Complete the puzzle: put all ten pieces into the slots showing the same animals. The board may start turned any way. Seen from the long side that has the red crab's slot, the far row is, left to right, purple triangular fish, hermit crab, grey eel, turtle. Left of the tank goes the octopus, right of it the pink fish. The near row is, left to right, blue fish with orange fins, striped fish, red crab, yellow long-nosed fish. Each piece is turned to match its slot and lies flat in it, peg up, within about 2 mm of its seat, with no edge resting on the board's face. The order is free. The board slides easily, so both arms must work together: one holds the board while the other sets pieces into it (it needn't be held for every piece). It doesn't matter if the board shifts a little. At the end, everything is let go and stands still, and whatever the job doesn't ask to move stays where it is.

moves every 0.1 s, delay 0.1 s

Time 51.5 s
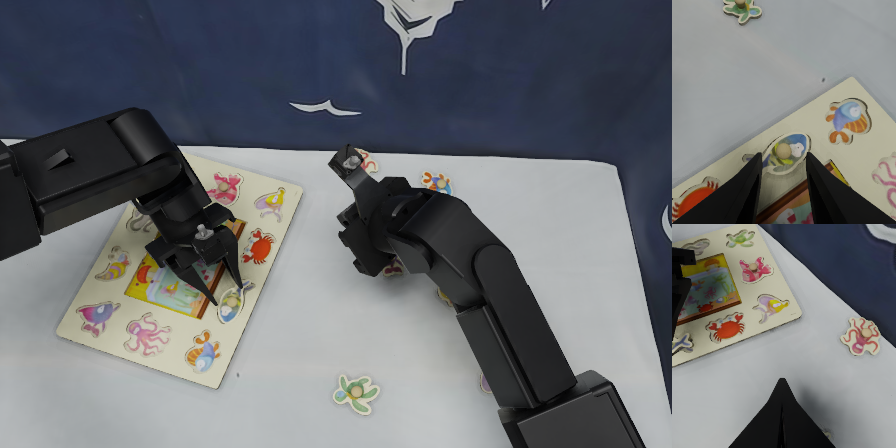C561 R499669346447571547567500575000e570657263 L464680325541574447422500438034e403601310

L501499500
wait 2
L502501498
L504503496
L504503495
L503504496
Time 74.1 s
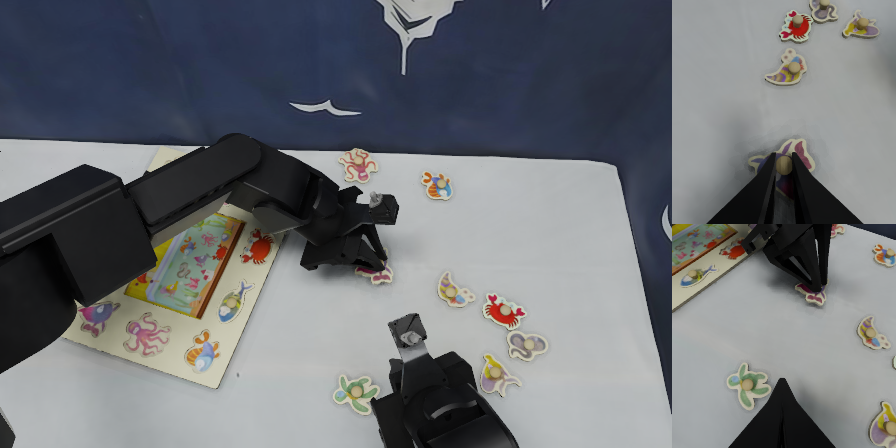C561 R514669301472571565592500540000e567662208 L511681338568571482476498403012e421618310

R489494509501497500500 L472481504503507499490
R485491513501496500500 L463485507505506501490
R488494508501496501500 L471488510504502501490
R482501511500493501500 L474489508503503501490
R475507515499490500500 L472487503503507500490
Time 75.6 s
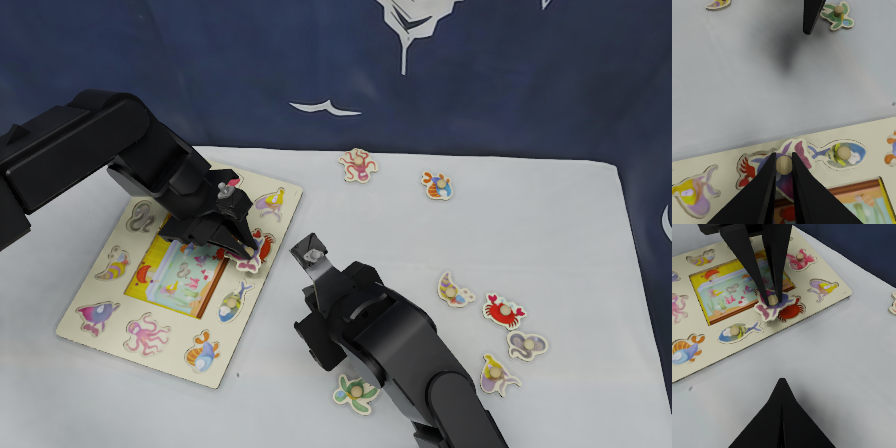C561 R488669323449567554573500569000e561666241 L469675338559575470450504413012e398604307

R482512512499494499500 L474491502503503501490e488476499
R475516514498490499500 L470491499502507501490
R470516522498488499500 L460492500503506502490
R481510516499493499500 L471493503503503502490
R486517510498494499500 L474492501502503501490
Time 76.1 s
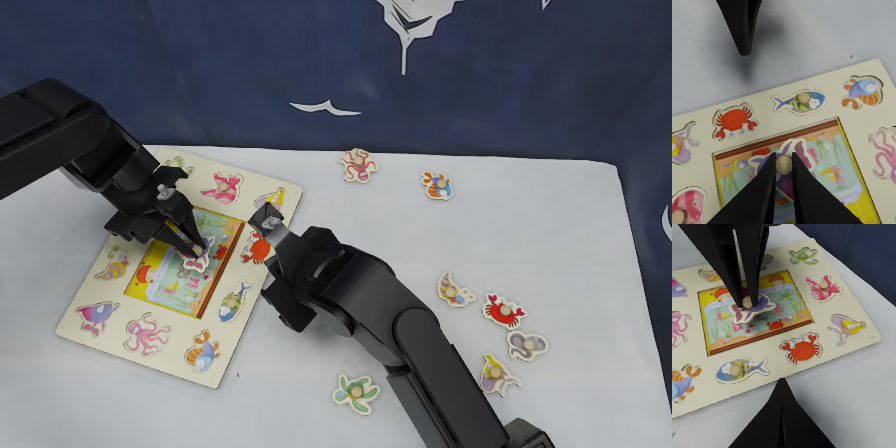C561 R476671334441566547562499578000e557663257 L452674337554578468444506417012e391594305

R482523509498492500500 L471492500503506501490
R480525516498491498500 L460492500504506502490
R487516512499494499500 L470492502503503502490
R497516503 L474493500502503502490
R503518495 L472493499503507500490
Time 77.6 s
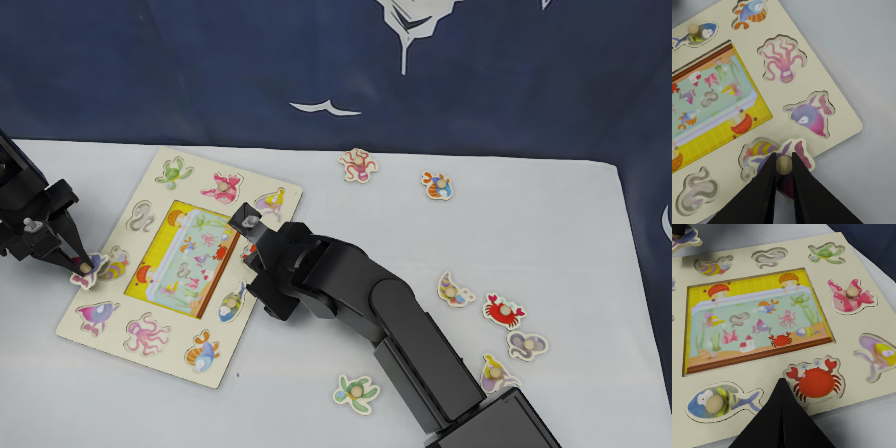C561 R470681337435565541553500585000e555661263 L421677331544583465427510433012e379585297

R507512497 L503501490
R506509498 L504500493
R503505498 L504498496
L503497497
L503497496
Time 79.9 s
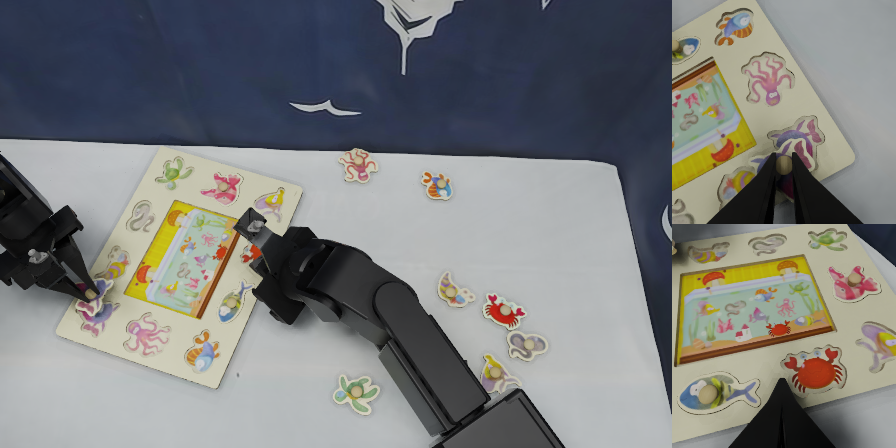C561 R471684337436566540553500585000e557661263 L423679324545582465427510432012e376587294

L503505490
L502504492
L501503495
L500503498
L500502498
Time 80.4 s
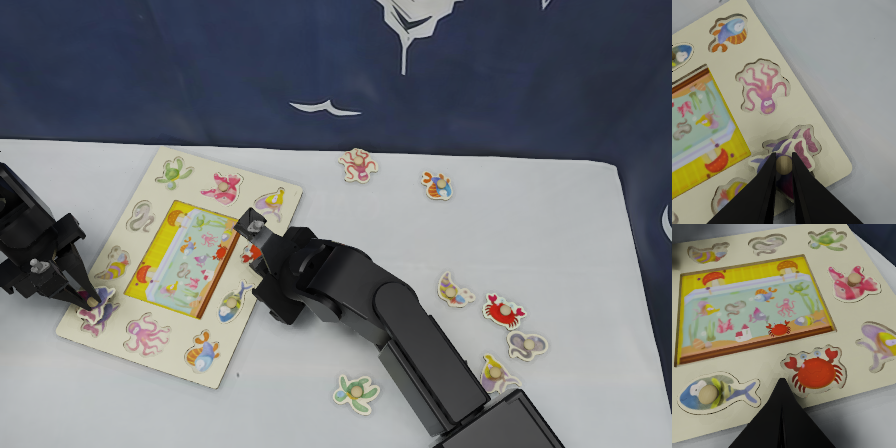C561 R471684337436566540553500585000e557661263 L423680322544582464427510433012e376587293

L500502498
L500502498
L500502498
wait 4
L501502497499501499490
L501504495
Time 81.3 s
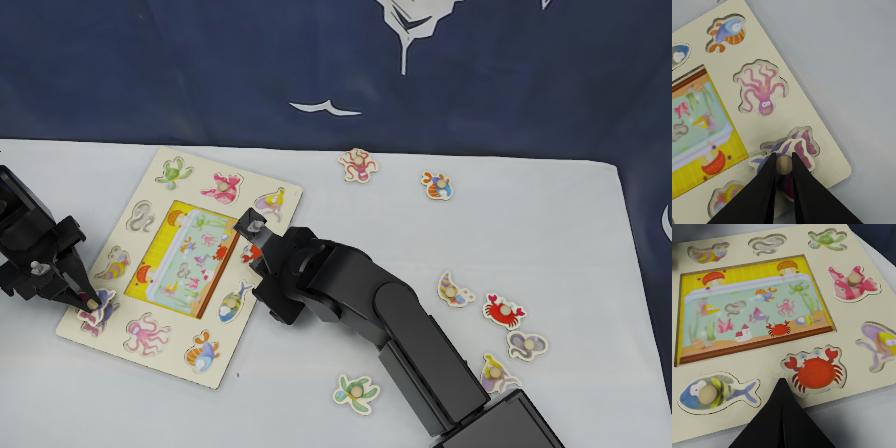C561 R471684337436566540553500585000e557661263 L424681322544582464427510433012e376588293

L500505495
L500505495
L501504495
L501503494
L502502495
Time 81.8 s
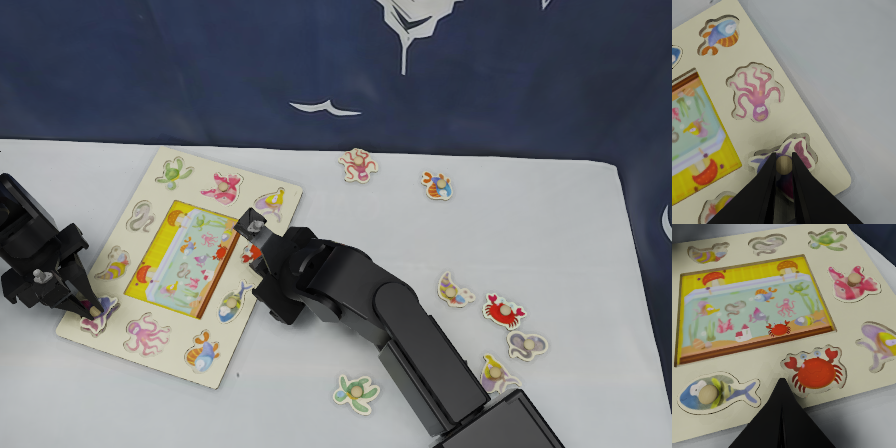C561 R471684337436566540553500585000e557661263 L424683320544582463426510433012e376589293

L501501496
L502501495
L501501496
L501501496
L501502497
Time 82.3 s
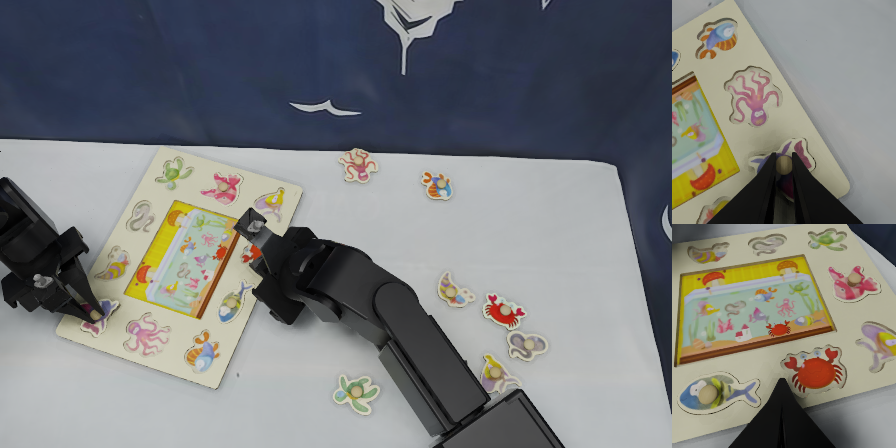C561 R471684337436566540553500585000e557661263 L424683319545582463426510433012e375589292

L501501497
L501501497
L501501497
L501501497
L501501498
L501501498
L501501498
L501501498
L500501498
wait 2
L500501499500501500515
L500501499500501500515
L500500500500501500512
L499498506
L498497507
L498498506
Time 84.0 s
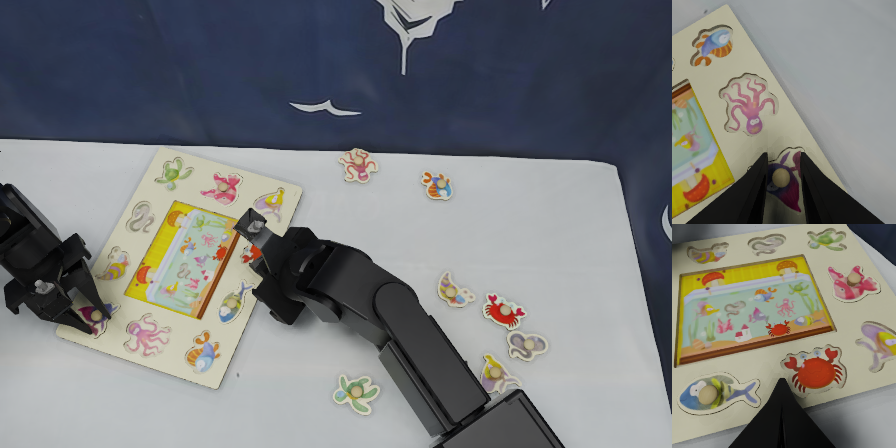C561 R471684337436566540553500585000e557661263 L425683317545581462426510434025e375589292

L498498505
L497492507
L494486509
L486480517
L477478522
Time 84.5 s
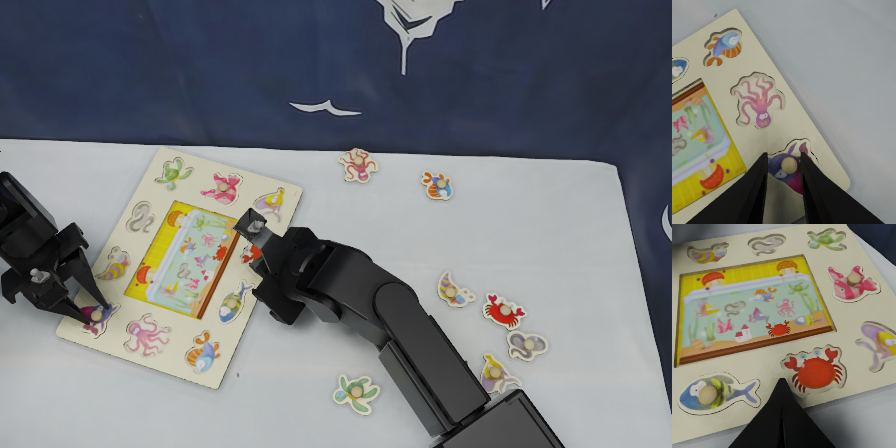C561 R471684337436566540553500585000e557661263 L425679320545580462425511435025e375588292

L479488516501497502500
L488498506501497502500
L495502497
L496502497
L496503496
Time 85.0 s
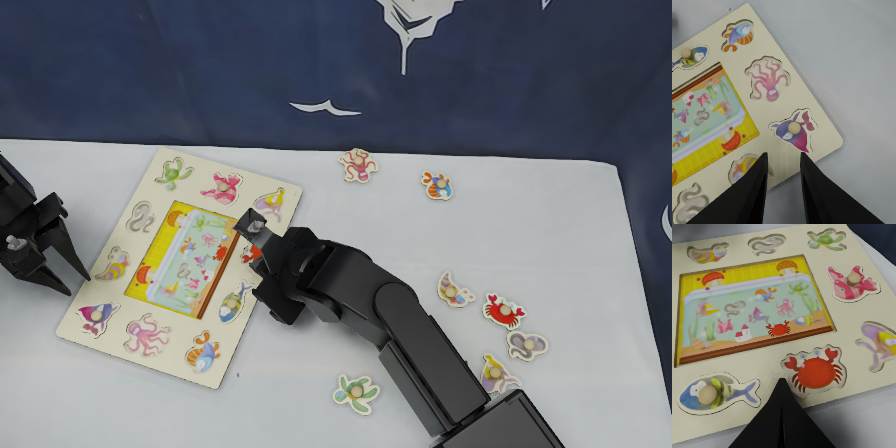C561 R471684337436566540553500585000e557661263 L420674326545582464425512434025e375584293

L496503496
L497502497
L498502498
L499501498
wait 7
R497492504 L500500500500500500510
R495484508 L501500500500500500510
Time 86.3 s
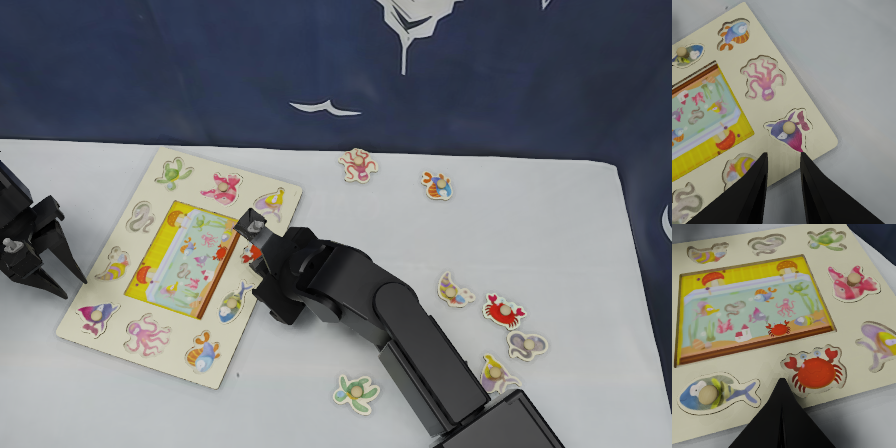C561 R471684337437566540553500585000e557661263 L419674325545581463426511434027e375584292

R499470507502500503500 L512497498499498500505
R504458505505501506500 L523492497499496500500
R504456506507502506500 L525491497500499498500
R508456503507502507500 L534489499500497496500
R512456500506503508500 L539492498499492497500
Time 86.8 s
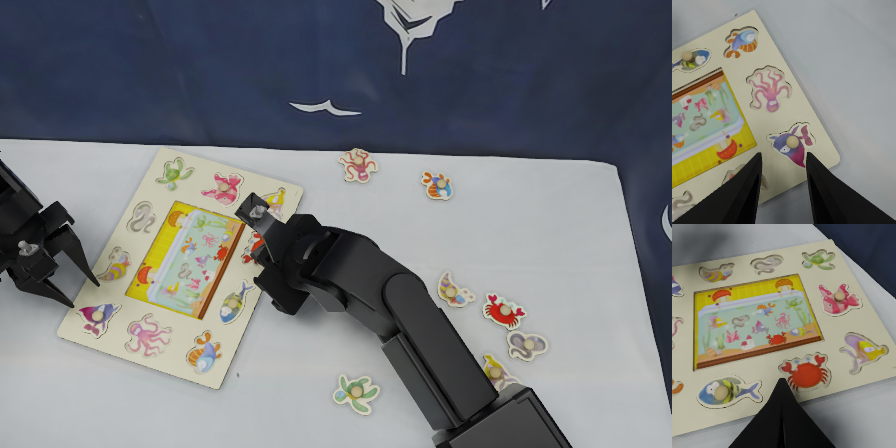C561 R473675337435565540554501584000e557660263 L424674323547581464432507427034e374584292

R515451500507503508500 L546493496500493497500
R509461502507502507500 L534493498500498497500
R509461502507502506500 L534493499501498496500
R512460499506502507500 L538494501501493498500
R515452500508503508500 L545493496500494496500
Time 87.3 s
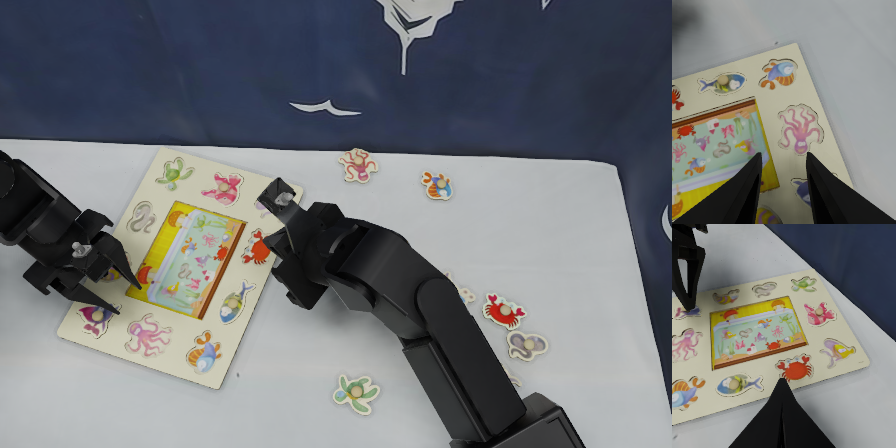C561 R478663335432558545556502583000e561661260 L438672320553580470445506417034e374589291

R511462501507503506500 L535494498500498496500
R510461499507502506500 L533494499501497497500
R513459498506502507500 L538494499500493497500
R517453499508503507500 L545494495500494496500
R512462499507502505500 L535494495500497497500
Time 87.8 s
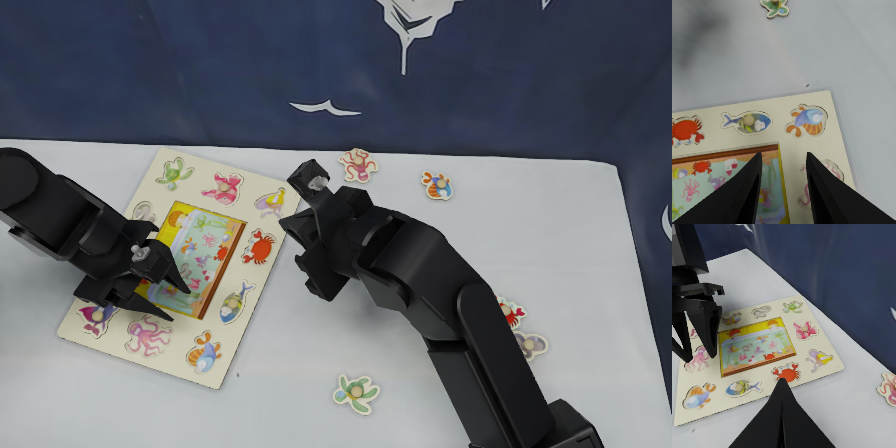C561 R484649335430549551560502580000e564661257 L454672318559577476458504409034e376596292

R510462497507502506500 L534493495501498497500e507514503
R513458497507502507500 L539493498501494497500e508516503
R517453497508503507500 L547493493500494495500
R513462498508503505500 L536493492500498496500
R511462497508502506500 L534493492501498496500
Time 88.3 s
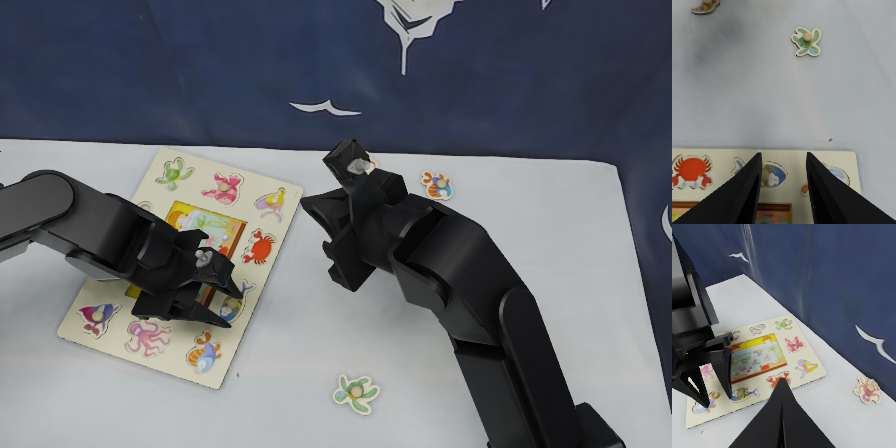C561 R490636334429541557563502578000e566661256 L469671316563575483470504405034e380603293

R513459497508502507500 L538494496500493497500
R517455497509503507500 L546493489499495496500
R512463497507502505500 L537492490500499495500
R509466497507502504500 L535491491500498495500
R509466497507501504500 L538492497501493496500
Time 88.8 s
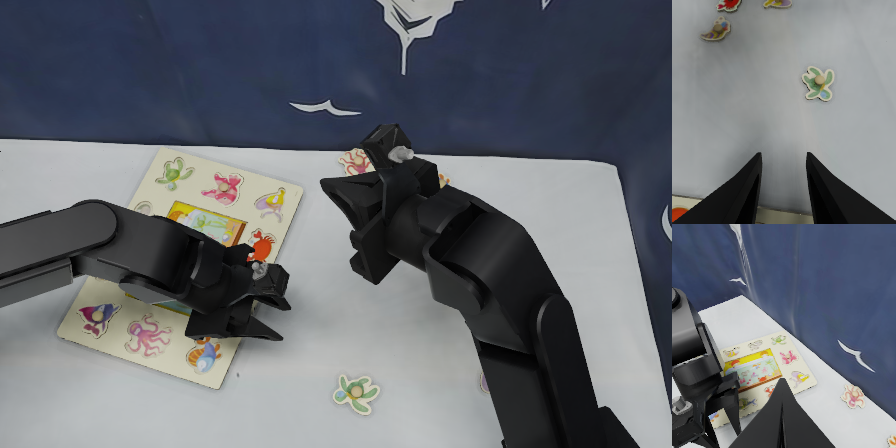C561 R496625332428532561566503575000e567661256 L484672314567574491485502401034e386610295

R511464497508501504500 L548490491500494495500
R509470498508502503500 L539489489500498495500e517523502
R505478498506501503500 L536489491501497495500e517523500
R502483497504500502500 L538491497501492495500
R502485498504500501500 L546490492501494495500
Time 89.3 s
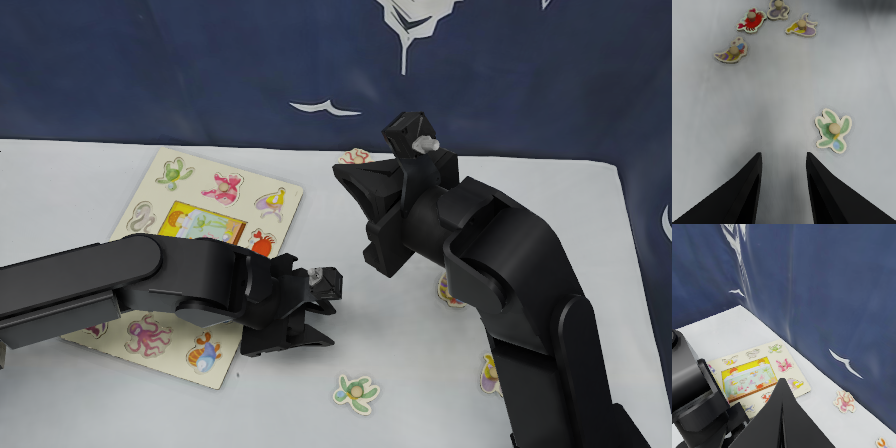C561 R498619332428529563566502575000e568660257 L500672312569572500500501400034e393620295

R502484498505500502500 L537488492501498495500
R502484498505500502500 L535489494502496495500
R502485498504501501500 L535492500502491496500
R501488499503500501500 L546490491500493494500
R500492499 L537488491501497495500
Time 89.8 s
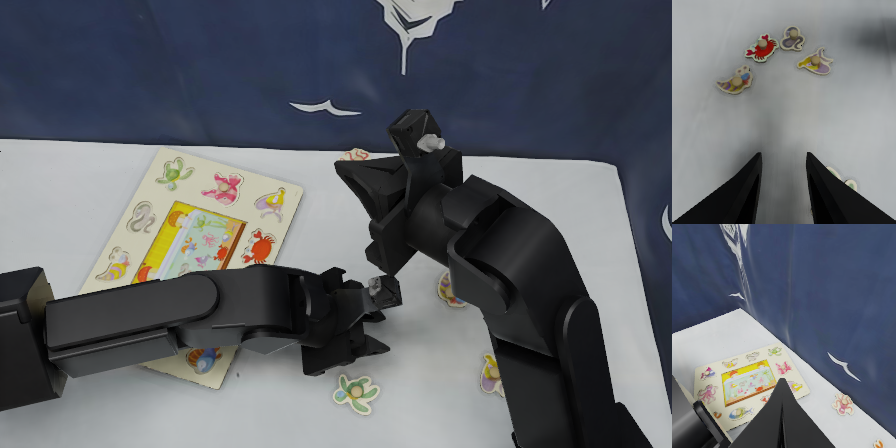C561 R498617332428526564566501575000e568660258 L514673310571570509512500401034e403629295

R500497500 L534489495502496495500e526522495
L535492501503491496500e531525492
L545493493500491494500
L534493495500495496500
L529498501500496498500
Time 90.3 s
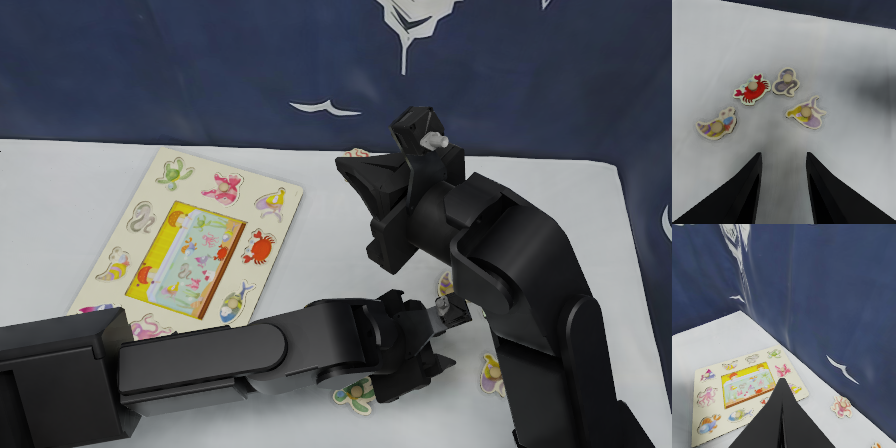C561 R499616331428526564566500575000e568660258 L531671306573566518524499403034e418641292

L529503506501495498500
L533504502501496498500
L528501500501497498500
L520505502
L515506504
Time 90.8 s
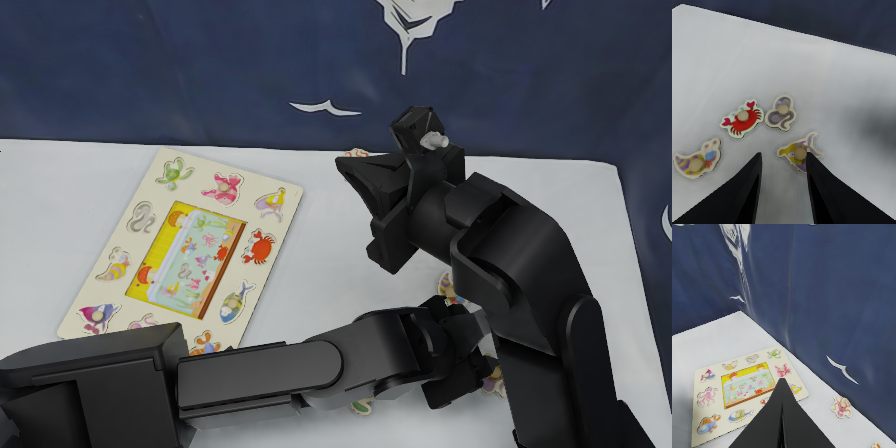C561 R499616331428526564566500575000e568660258 L542673307573564523531498405034e430645291

L512506505
L511504503e511504497
L510501502e509504497
L510500502
L509498505
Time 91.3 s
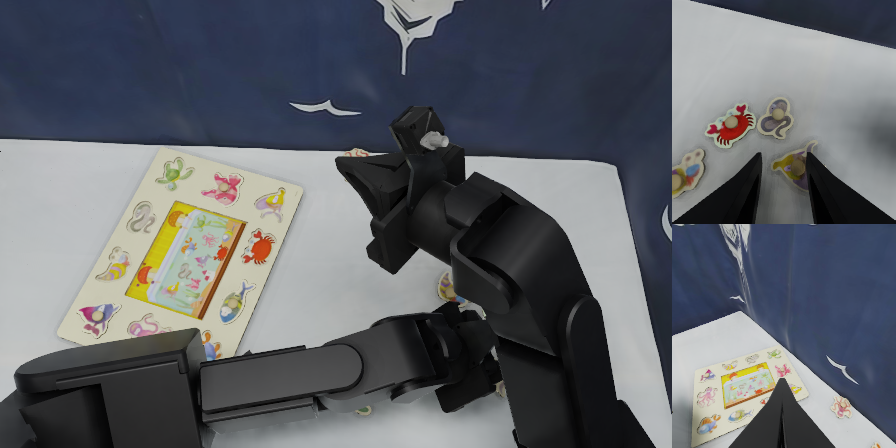C561 R499616331428526564566500575000e568660258 L546678307573565522531498405034e434646291

L510498506
L510498506
L508497505
L506495504
L505493503
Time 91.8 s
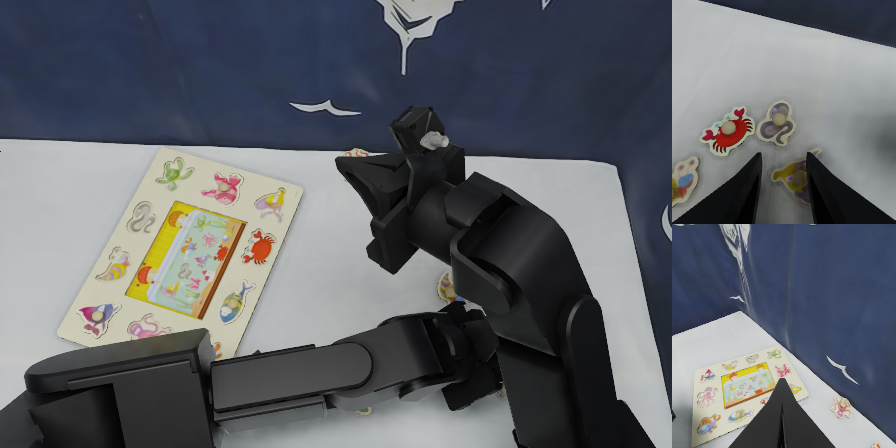C561 R499616331428526564566500575000e568660258 L548679308572565523531498405034e436647290

L505493503
L504494503
L502495503
L501497503
L501498502
